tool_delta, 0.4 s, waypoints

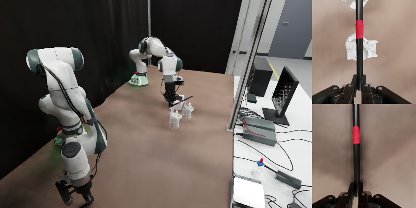R -326 836 482, 0 100 0, -66 0 75, 11. L 109 659 1082, 7 96 -26, 69 -23 -68, 11. Camera 854, 0 52 86, 100 0 0

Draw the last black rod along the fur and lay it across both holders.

R500502501500500500489 L503507514500499502489
